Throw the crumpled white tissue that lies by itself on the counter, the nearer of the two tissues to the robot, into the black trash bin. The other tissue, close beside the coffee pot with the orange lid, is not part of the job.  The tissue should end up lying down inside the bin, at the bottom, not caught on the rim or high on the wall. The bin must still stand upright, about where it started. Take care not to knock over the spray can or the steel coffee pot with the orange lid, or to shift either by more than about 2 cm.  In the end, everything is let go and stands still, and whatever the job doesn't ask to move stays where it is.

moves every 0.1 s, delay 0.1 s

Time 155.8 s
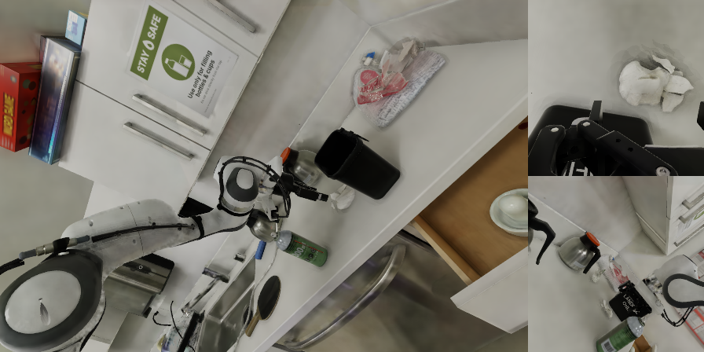C513 R442591406521598507468500595088e387475305

R508502509501502497500
R507500507501502498500
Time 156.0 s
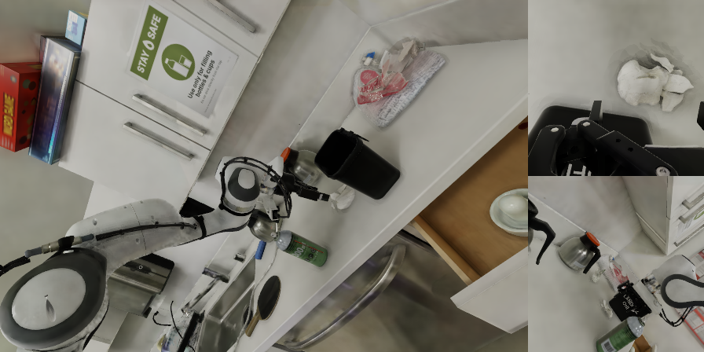C513 R443592407521597507469500595088e387476306

R507498506501502498500
R506498505
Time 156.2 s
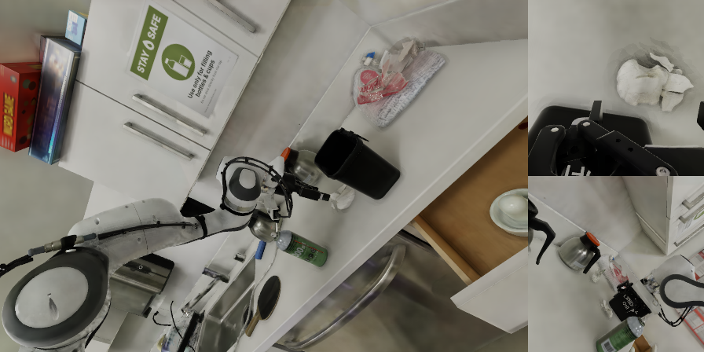C513 R443593407521597507469500595088e387476306

R505498505
R504499504
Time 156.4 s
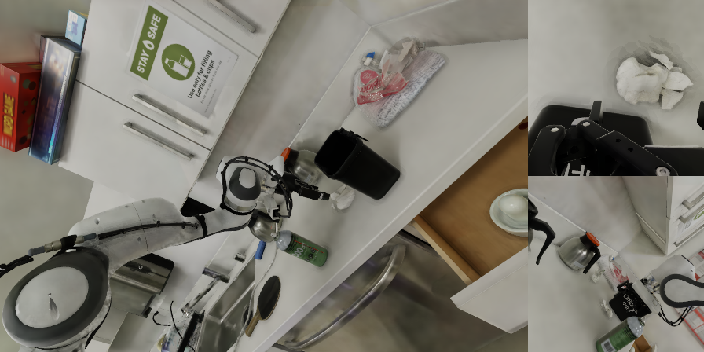C513 R444592408522597507470500595088e387476306

R503499503
R502500502
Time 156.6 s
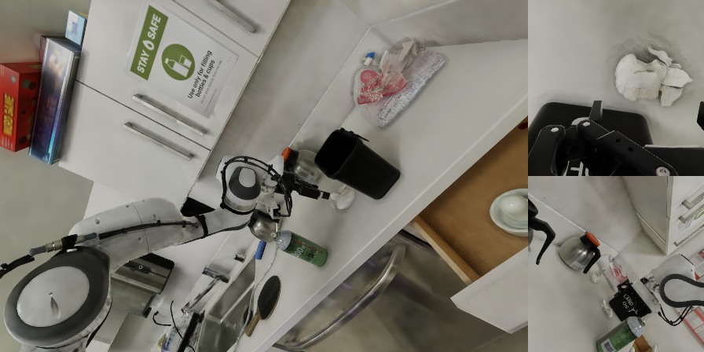C513 R444592408523597507470500596088e387476307

hold
hold
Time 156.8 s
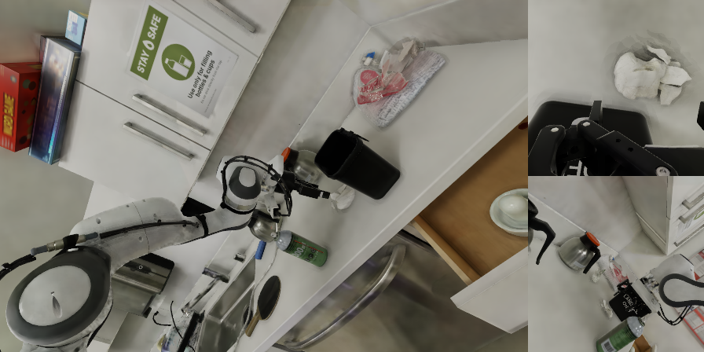C513 R445592409523597507471500596088e387476307

hold
hold
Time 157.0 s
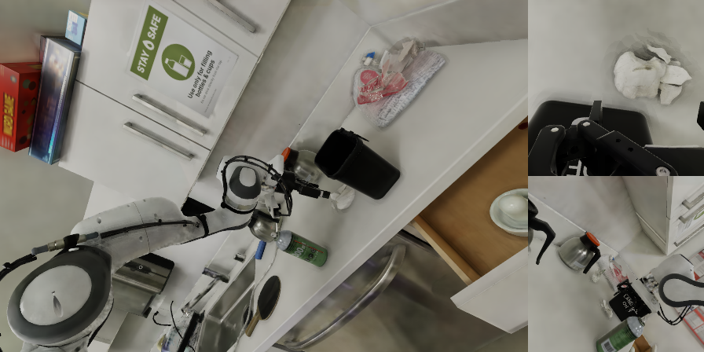C513 R445592409523597507471500596088e387477307

R500511504499500501500
R500523509499500503500
R502534510498500505500
R503541510498500506500
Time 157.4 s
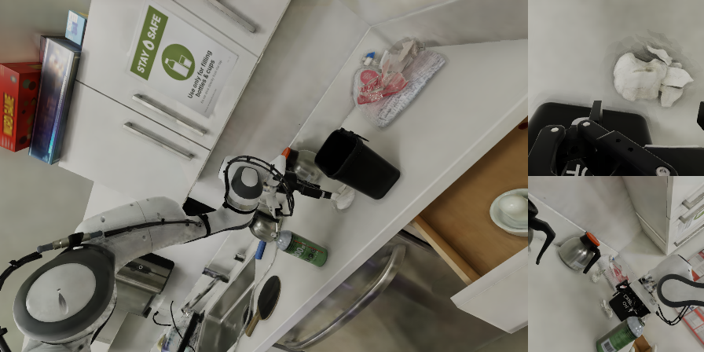C513 R445595409523597506471501596088e388478309

R504540509499500506500
R505535508500499506500
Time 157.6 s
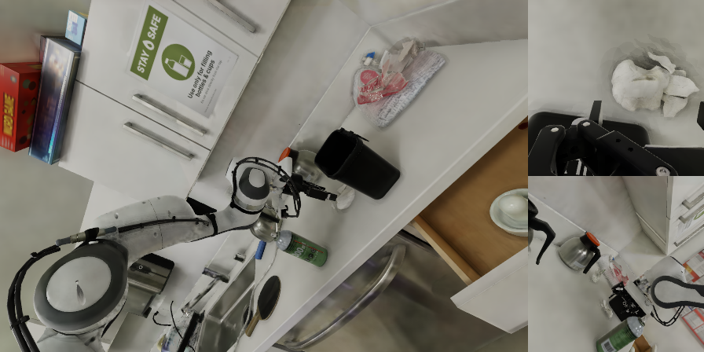C513 R445601410522598504471502596088e389481312

R504526506501499505500
R503519505501498505500
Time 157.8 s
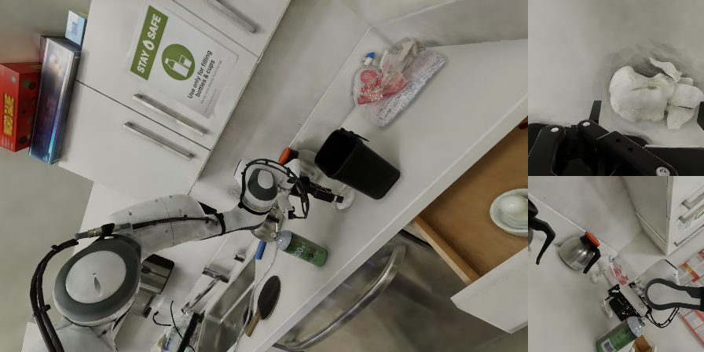C513 R446607411521598504472502596088e391484315

R500510504501498504460
R498504503501498504460
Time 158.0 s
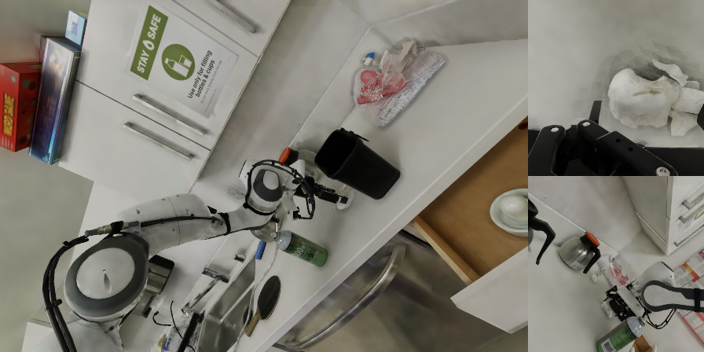C513 R447610411520598504472502596087e392486316

R497501503502498504460
R497499502502498504460
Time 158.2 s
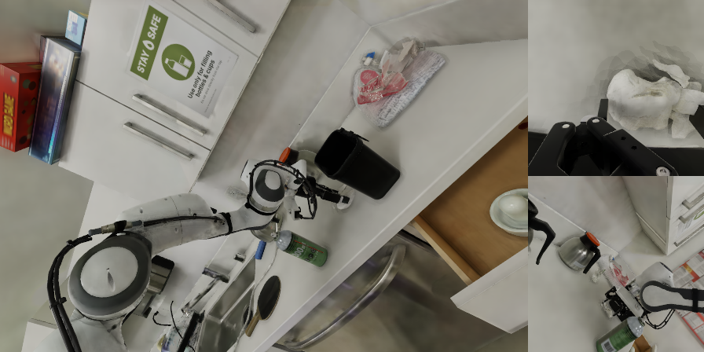C513 R447610412520598504472502596072e392486317

R497499501501498504460
R497500501501498504460
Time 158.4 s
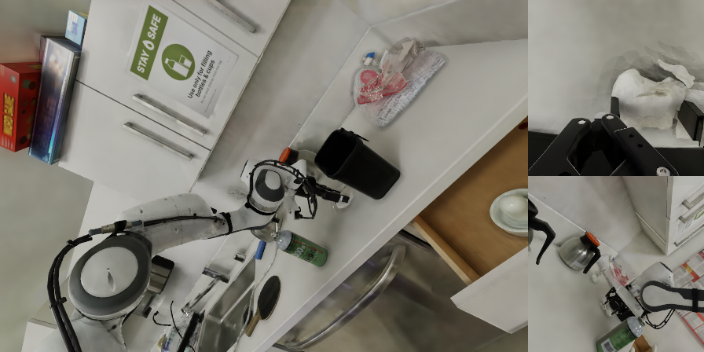C513 R448610412520598504471502596054e392486317

R496501499501499504460
R495503498500499503460
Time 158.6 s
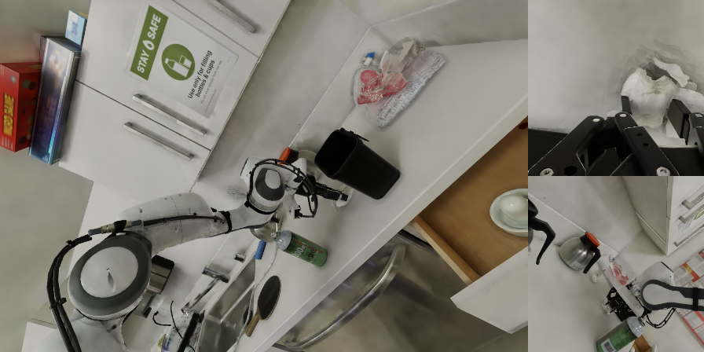C513 R448610413519598505471500596036e392486317

R495503498500500502470
R494504498499500501478
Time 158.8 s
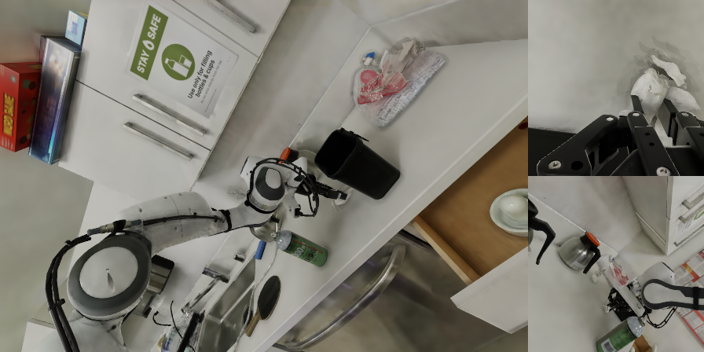C513 R448609413518598506471500596018e393486316

R494504498499500501486
R495504497499500501486
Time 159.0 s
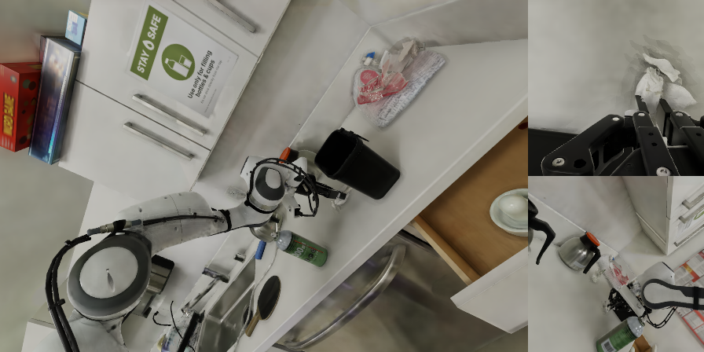C513 R448609413518598506470499596014e393486316

R496504497499500501486
R496504497
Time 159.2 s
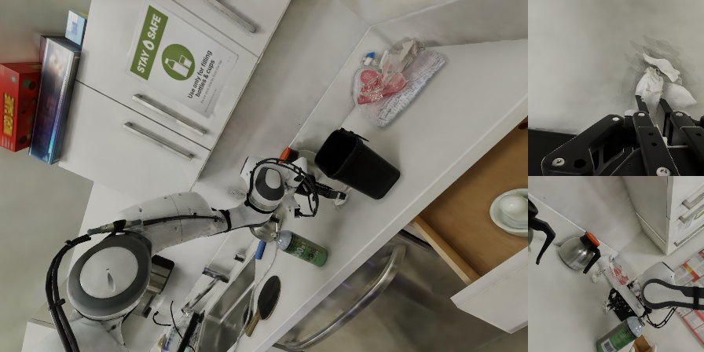C513 R448609413518598506470499596014e393486316

R496504496
R497504496
R497504496
R493490495
R490477494
R482456491
R478435488
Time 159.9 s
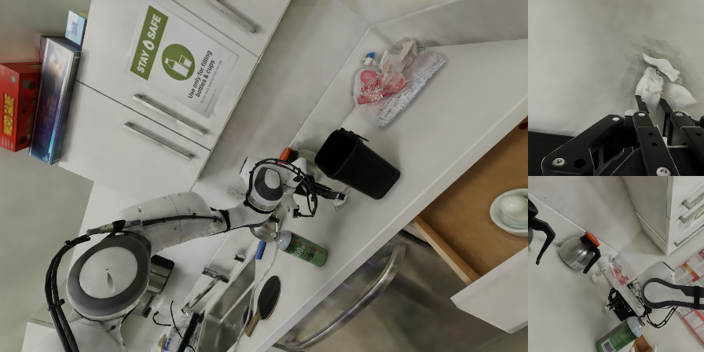C513 R446608413517598506470499596014e392486316

R478418484
R483432484
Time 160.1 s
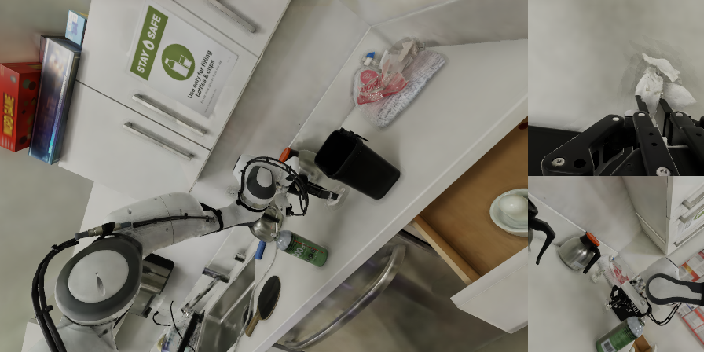C513 R443601413516599506470499595014e391482313

R484432482
R491432481
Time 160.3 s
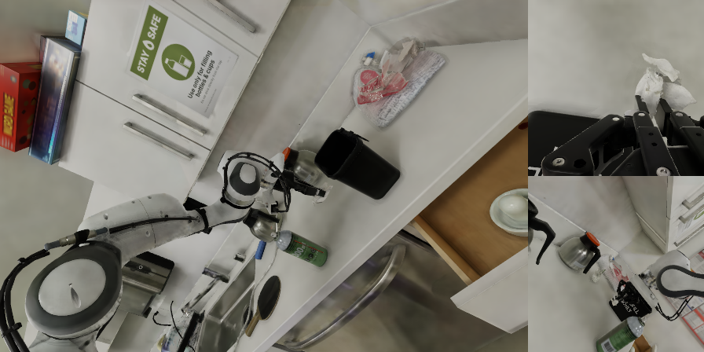C513 R441591412516599506470499595014e388478309

R497425482
R514422483
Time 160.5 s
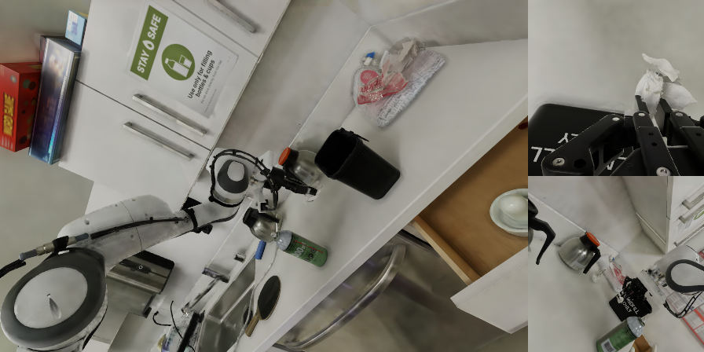C513 R439583411516599505470500595014e386475305

R528421484500502501490
R542438486499504503490
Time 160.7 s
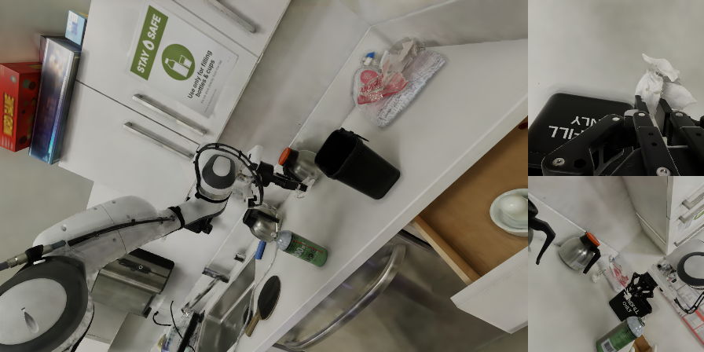C513 R440572409516599505470500595014e385472301

R550454487498505505490
R553469490498506506490
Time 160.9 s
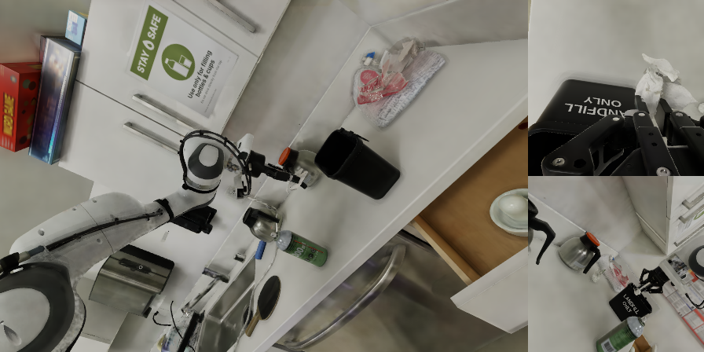C513 R445563407514599505472499596014e385470298

R541481496498505504490
R541489499498505504490
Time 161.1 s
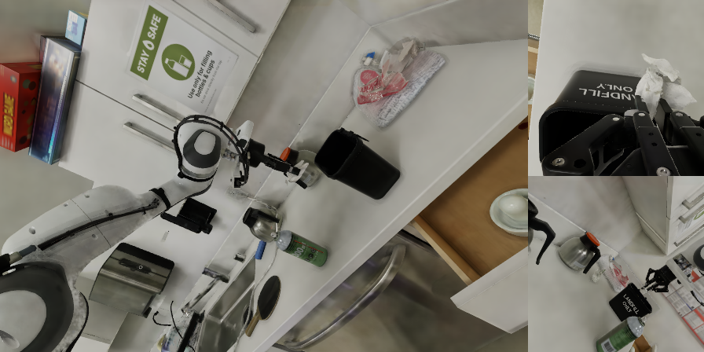C513 R451559404510599504474499597014e387471298

R541494500498505504490
R543495499498505505490
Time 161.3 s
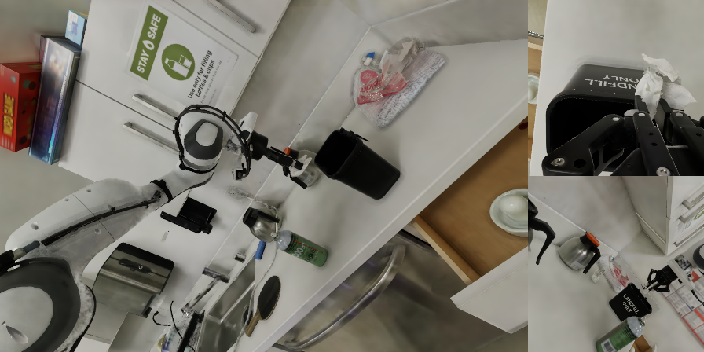C513 R456558403508600503477499597014e390473300

R542494498498505504490
R538494498498504503490
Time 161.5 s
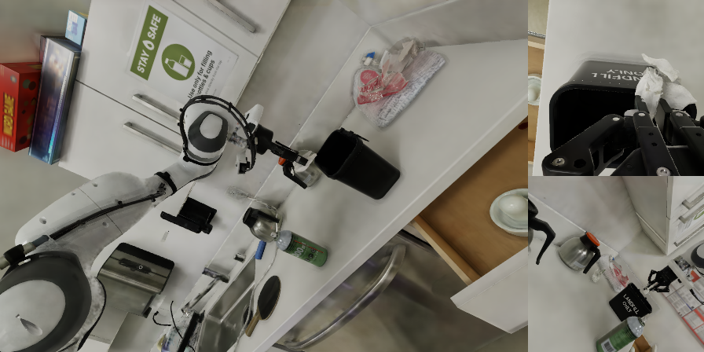C513 R461559402505600502479499598014e392475302

R532494499499504502490
R527494500499503501490
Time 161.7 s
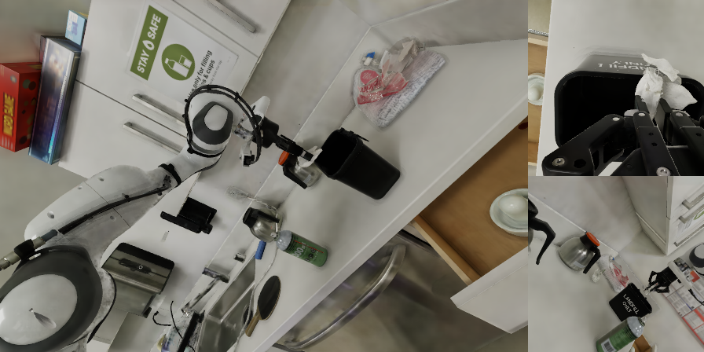C513 R466560402502600502481499598014e395477304

R523494500
R520493500
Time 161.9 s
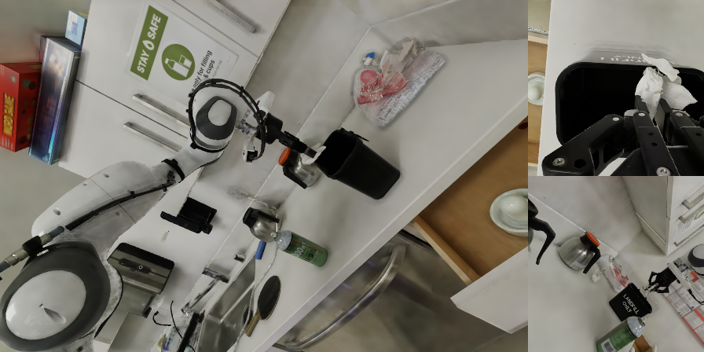C513 R469560401501600501482499598014e397478305

R518493499499502500490
R518493498
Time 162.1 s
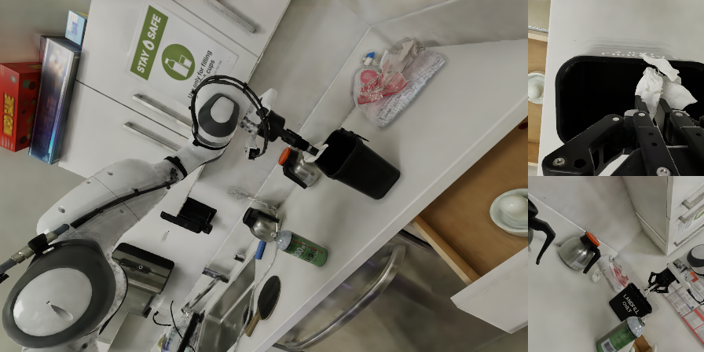C513 R470561401501600501482499598014e398480305

R518493497
R518492497
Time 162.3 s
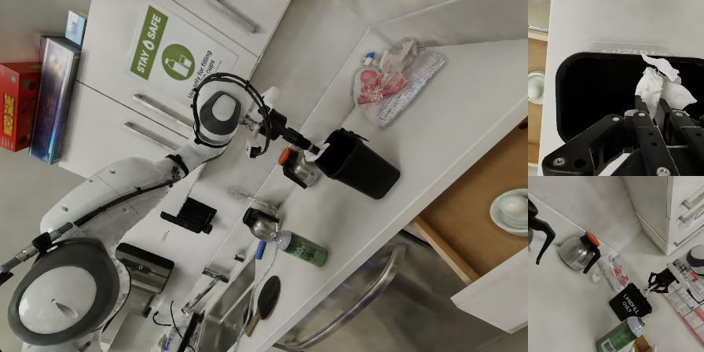C513 R472561401500600501483499598014e399480306

R514492498
R511491499
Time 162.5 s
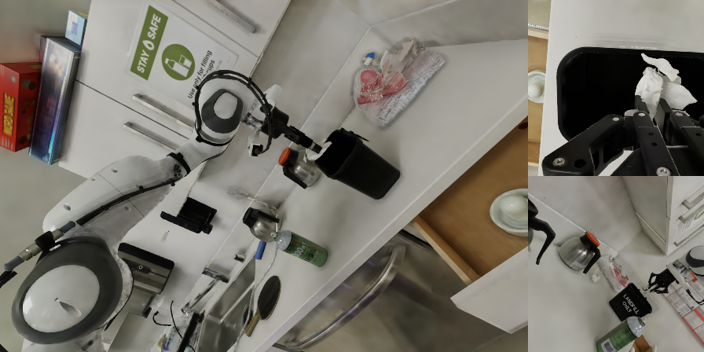C513 R473561401500600501483499598014e400481306

R509490499
R508490499
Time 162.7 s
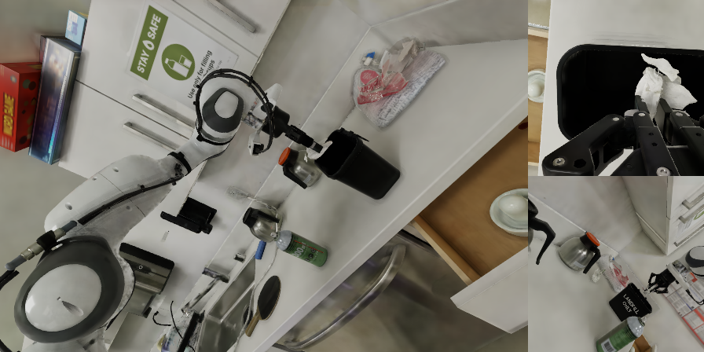C513 R473562401500600501483499598014e400481307

R508490498
R508490498
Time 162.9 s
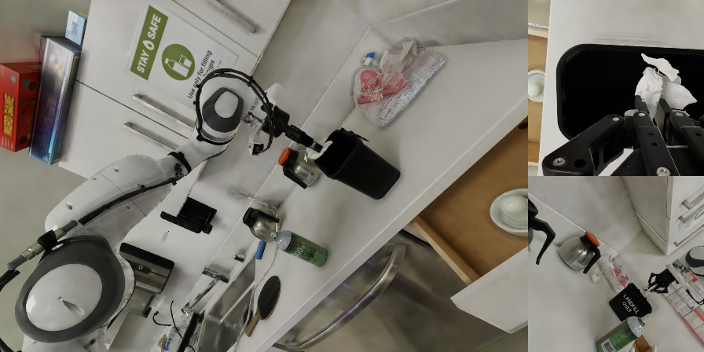C513 R474561401500600501483499599014e400481307

R507492498
R505495499
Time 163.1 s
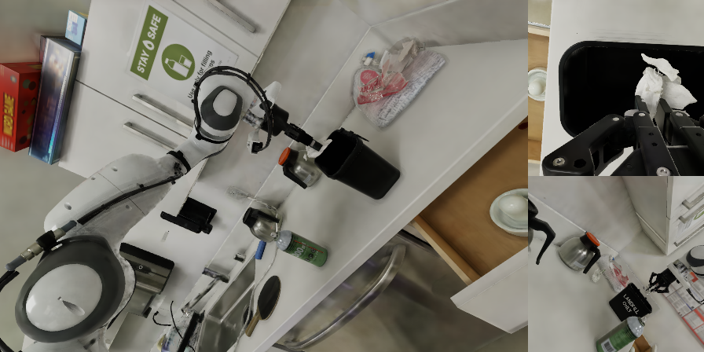C513 R475560401500600501483499599014e400482307

R502498500
hold
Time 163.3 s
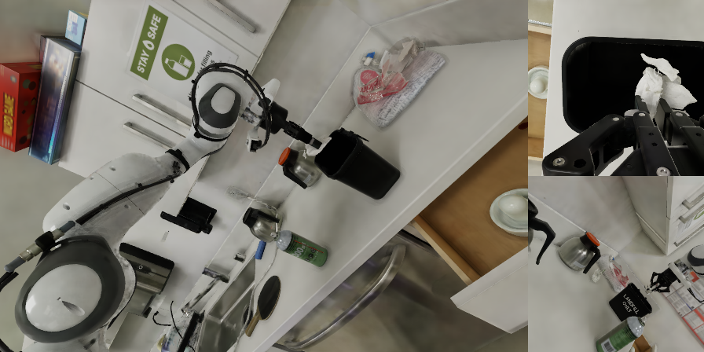C513 R476559401500600501484499599014e400482307

hold
hold
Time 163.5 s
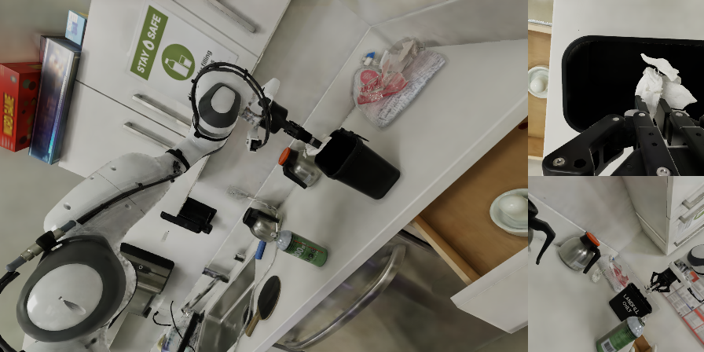C513 R476559401500600501484499599014e400482307

hold
hold
